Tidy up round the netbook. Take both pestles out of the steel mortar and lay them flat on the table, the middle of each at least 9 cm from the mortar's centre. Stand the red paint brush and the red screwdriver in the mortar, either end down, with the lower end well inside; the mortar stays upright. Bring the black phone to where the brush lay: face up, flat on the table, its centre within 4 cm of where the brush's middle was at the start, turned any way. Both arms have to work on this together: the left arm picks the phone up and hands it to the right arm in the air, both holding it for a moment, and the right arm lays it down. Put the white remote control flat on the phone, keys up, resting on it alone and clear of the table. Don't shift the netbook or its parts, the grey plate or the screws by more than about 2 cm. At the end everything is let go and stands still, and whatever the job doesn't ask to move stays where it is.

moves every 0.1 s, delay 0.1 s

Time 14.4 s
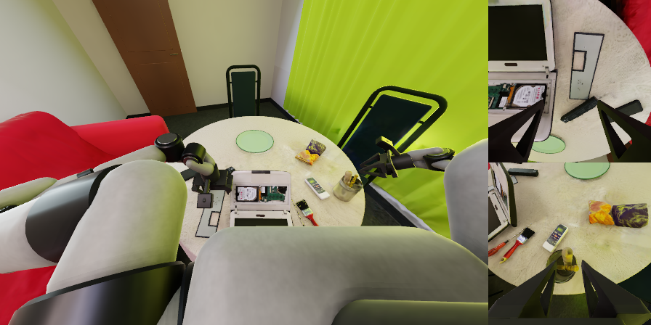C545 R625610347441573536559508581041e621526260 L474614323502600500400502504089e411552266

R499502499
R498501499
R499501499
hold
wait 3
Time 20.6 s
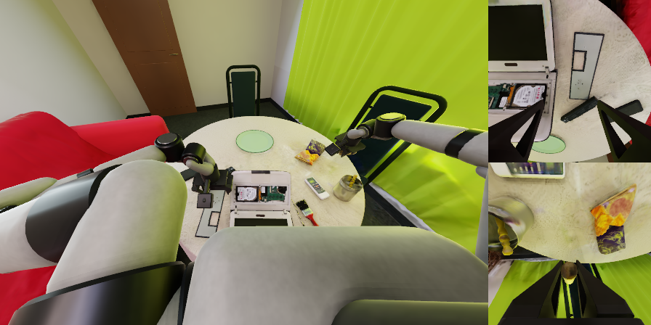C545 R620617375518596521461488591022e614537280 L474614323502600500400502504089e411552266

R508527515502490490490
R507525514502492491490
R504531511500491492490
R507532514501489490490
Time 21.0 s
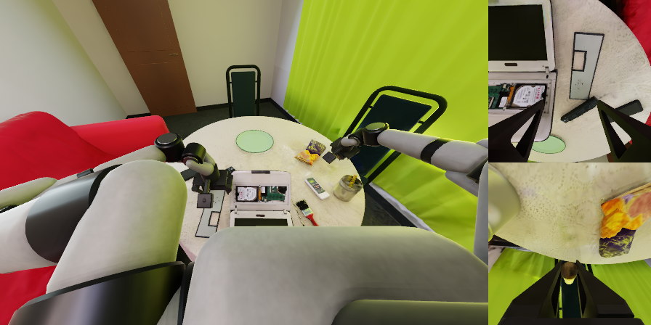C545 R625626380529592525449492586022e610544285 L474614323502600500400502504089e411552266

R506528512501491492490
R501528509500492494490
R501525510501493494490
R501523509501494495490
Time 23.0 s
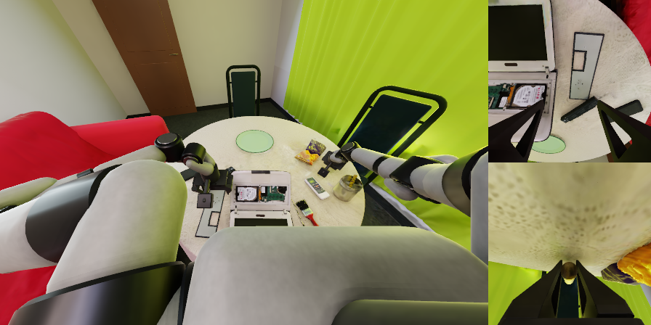C545 R629648386539586532437500578022e597558295 L474614323502600500400502504089e411552266

R499502500
hold
hold
hold
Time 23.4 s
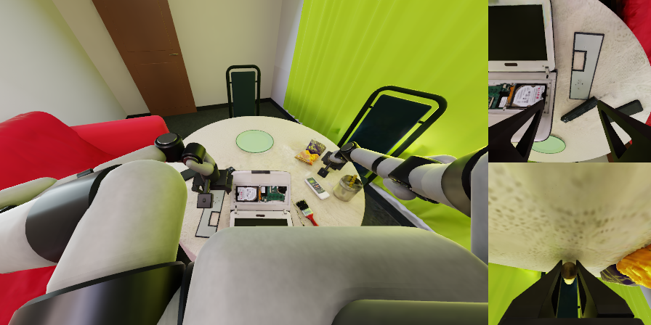C545 R629648386539586532437500577022e597558295 L474614323502600500400502504089e411552266

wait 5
R500499500500500500520
R500499500500500500520
R500499500500500500519
hold
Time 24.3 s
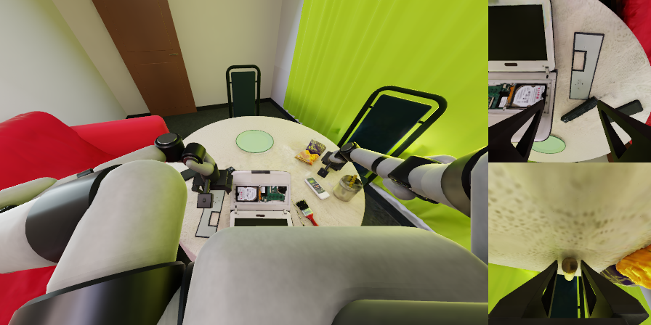C545 R629648386539586532437499577041e597559295 L474614323502600500400502504089e411552266

hold
hold
hold
R500490499
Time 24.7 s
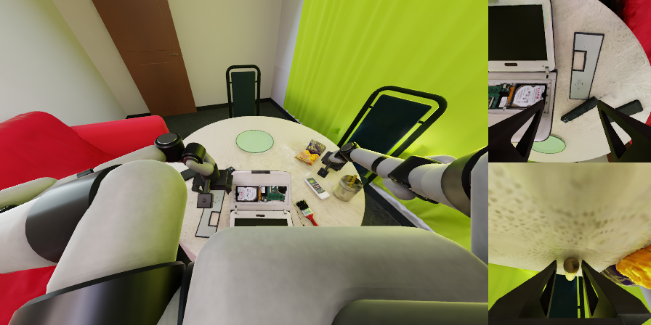C545 R629648386539586532437499577041e598558295 L474614323502600500400502504089e411552266

R499481499
R504464498500501499482
R509449499501502498482
R508447485499501499489
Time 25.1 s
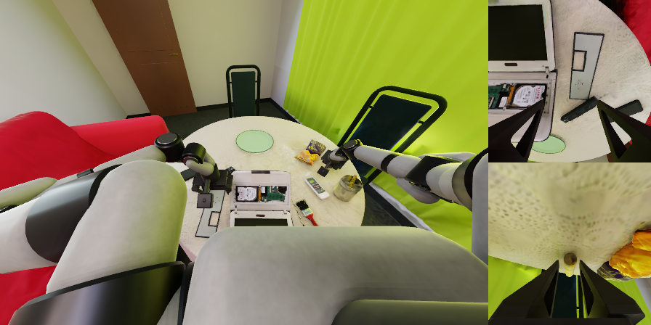C545 R626639384537588530436500577022e604551290 L474614323502600500400502504089e411552266

R505452471498500500500
R506457461496500499500
R508458459496500499500
R505460461497500500500
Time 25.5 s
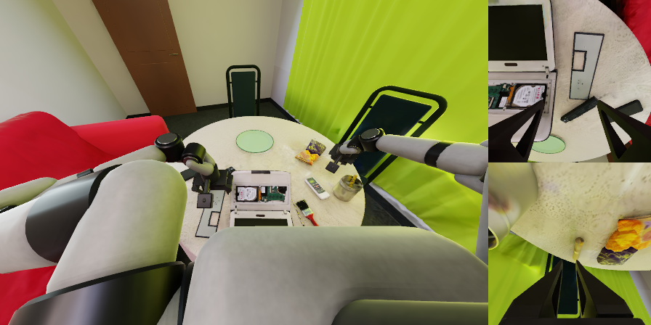C545 R624623370534590526434503575022e614536278 L474614323502600500400502504089e411552266

R504464461496500500500
R503478461495500500500
R502489465495499501500
R501496471495499501500
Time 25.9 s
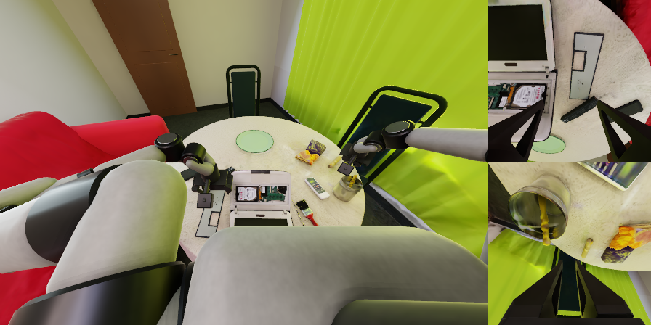C545 R623615355533592521433507574022e618525268 L474614323502600500400502504089e411552266

R500500478495499501500
R499501484496499501500
R499503485497499501500
R500503487497499500500
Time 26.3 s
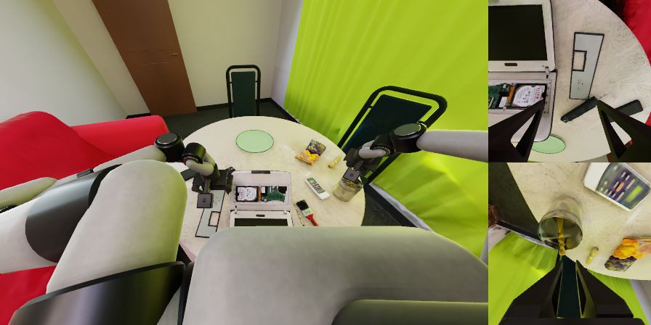C545 R623616347531594516432510573022e618522264 L474614323502600500400502504089e411552266

R500502490
R499502492498500501500
R500502493
R501501494
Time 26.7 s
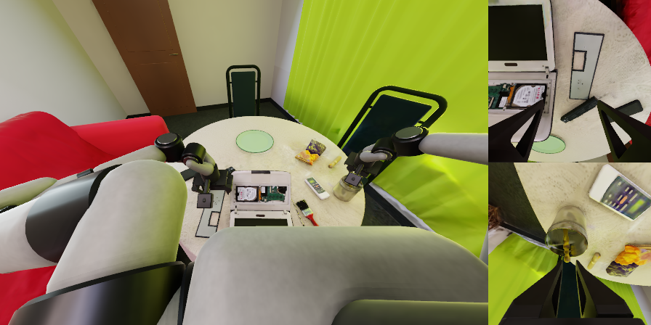C545 R622617344530595514431511572022e618521263 L474614323502600500400502504089e411552266

R501501494499499500500
R499501494
R500501496499499500500
R501501497
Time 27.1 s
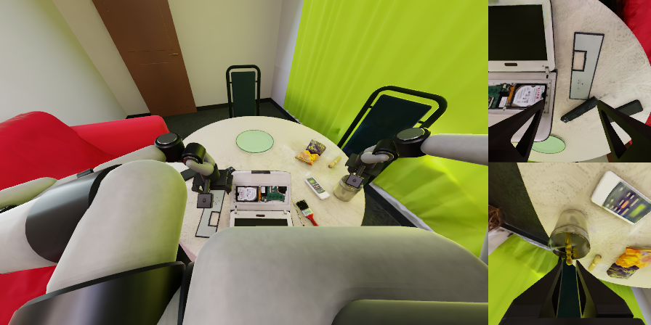C545 R622618342529595512431512571022e619521262 L474614323502600500400502504089e411552266

hold
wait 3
R504510500
R506522501
R506527501
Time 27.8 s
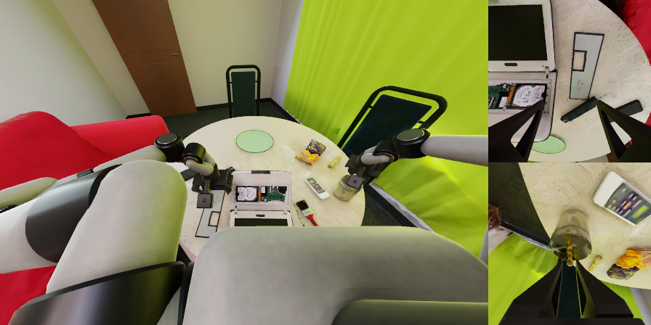C545 R624621342530595512431513571022e619522263 L474614323502600500400502504089e411552266

R502526503
R502519506
R503517506
R502513504
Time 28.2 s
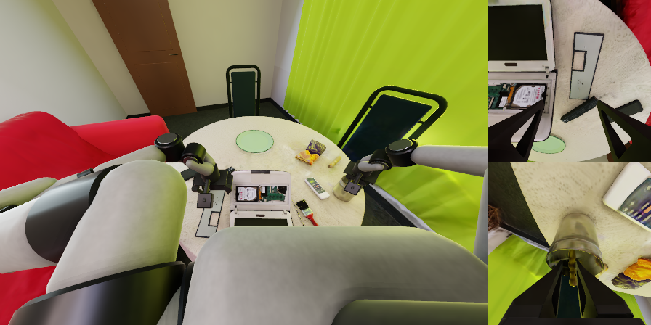C545 R626629342530595512430513571022e619527266 L474614323502600500400502504089e411552266

R501510504
R499505504501501501478
R499502504501501501478
R498501503501500501489
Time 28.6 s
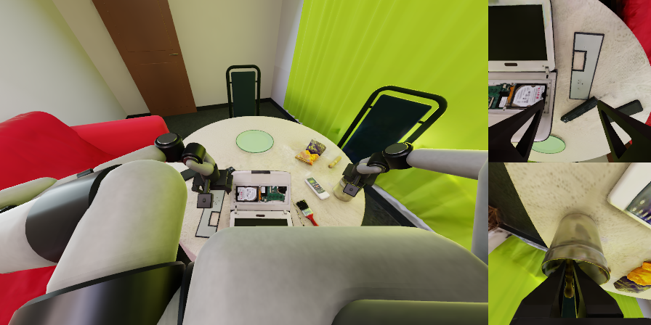C545 R627631342530595511431513571011e619529267 L474614323502600500400502504089e411552266

R498501503501500500490
R498501502500500500490
R499492504
R500484505
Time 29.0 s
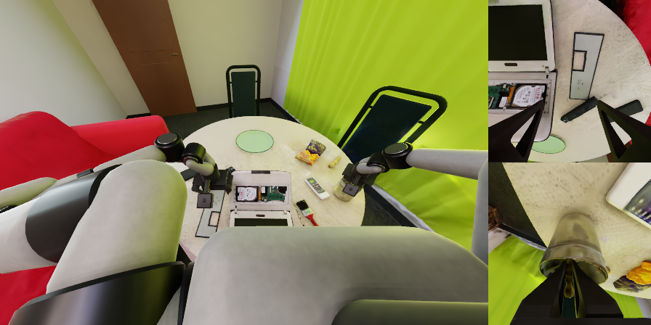C545 R626631343529595512431513571011e619528267 L474614323502600500400502504089e411552266

R503472507
R506462511
R509454511
R508453509
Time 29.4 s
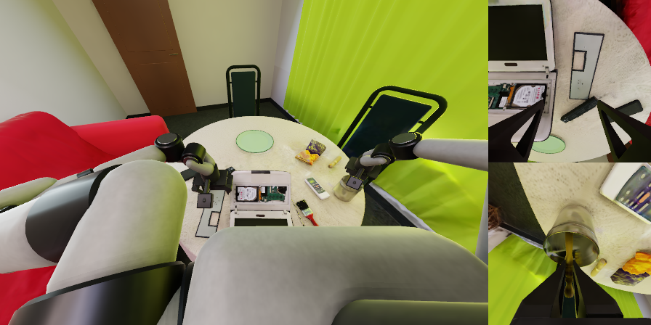C545 R627620346529595511430513571011e618524266 L474614323502600500400502504089e411552266

R507450508
R506449508
R505466506
R503486503
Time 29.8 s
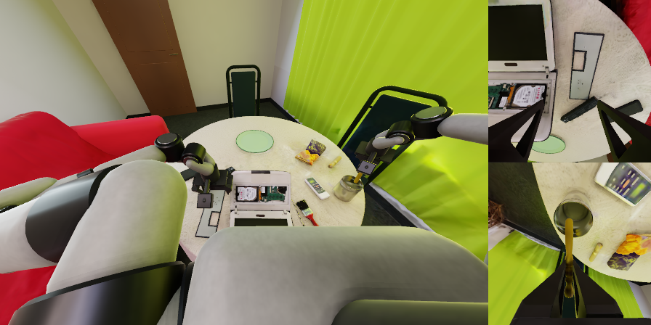C545 R629602350529595513430512570011e618519264 L474614323502600500400502504089e411552266

R501499497
R501501496
R501501497
R501500497
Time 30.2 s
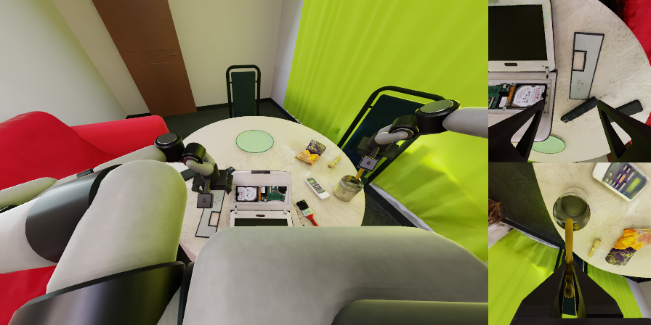C545 R629602350529595513430512570011e618518263 L474614323502600500400502504089e411552266

R501500498
hold
hold
hold
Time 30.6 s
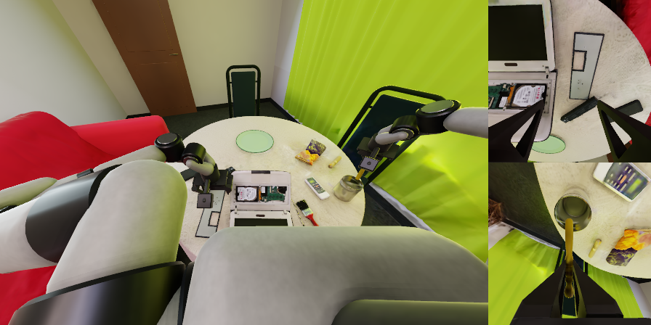C545 R629602349529595512430512570011e618518264 L474614323502600500400502504089e411552266

R485499503499505506490
R470499507497510512490
R477498510498508509490
R474502513499507509490
R470507512498510511490
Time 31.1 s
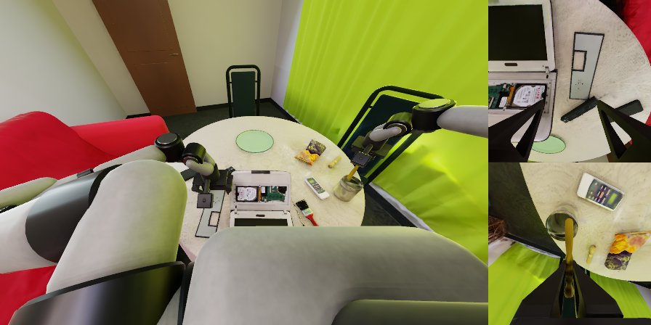C545 R620603350517598505438507578011e617520266 L474614323502600500400502504089e411552266

R474506511499507509490
R475511510498506509490
R473516510497509511490
R474516510498508510490
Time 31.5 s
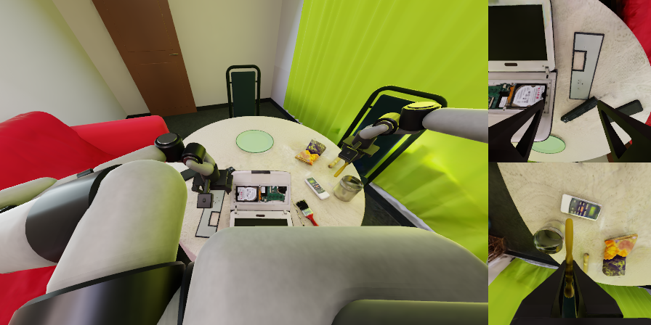C545 R610607354503600500447501585011e616523270 L474614323502600500400502504089e411552266

R470518509498507510490
R471518511498510511490
R473516510498508510490
R472517509498508510490
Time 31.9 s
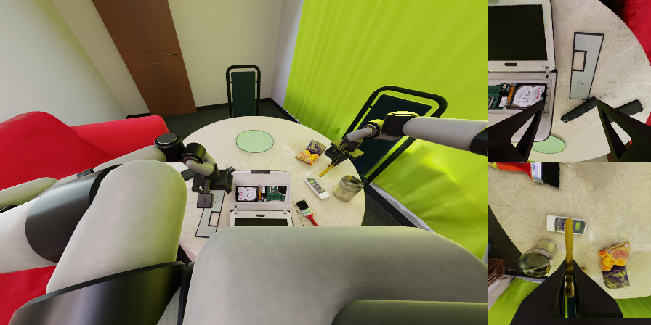C545 R599614356488599497457498590011e615529275 L474614323502600500400502504089e411552266

R470518511498510511490
R472517511498508510490
R470518510498507510490
R469518512498509511490
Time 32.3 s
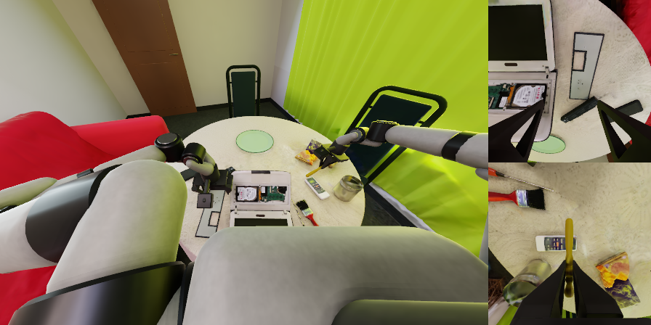C545 R589621359475597495468496595011e613536279 L474614323502600500400502504089e411552266

R472516511498509510490
R471518510498509511490
R469518512498510512490
R472517510498508510490
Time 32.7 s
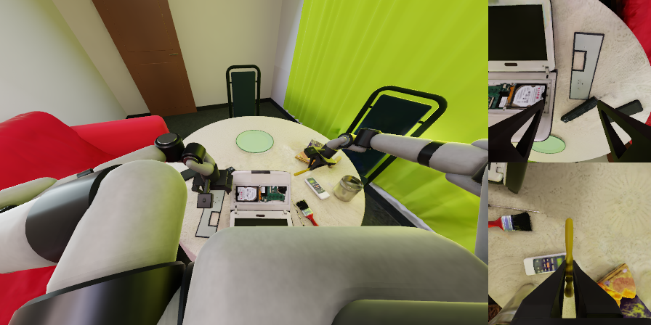C545 R579627363459591496481496598011e611543283 L474614323502600500400502504089e411552266

R470518508497508510490
R469518511498510511490
R472516511498509510490
R474518508498507509490
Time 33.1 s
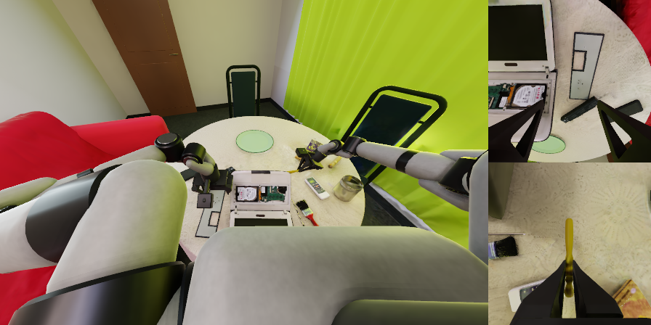C545 R568634366447585498492498600011e607551286 L474614323502600500400502504089e411552266

R478517509498507508490
R480516507499506507490
R486510504499504505490
R492509504500502502490
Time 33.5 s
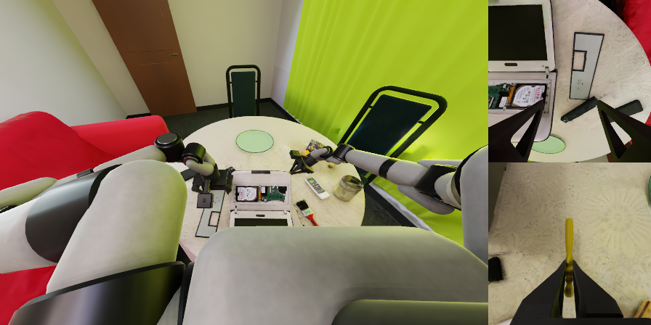C545 R561641367439579499499500600011e604558288 L474614323502600500400502504089e411552266

R497509505
R496510504501501501490
R495510502
R497508503
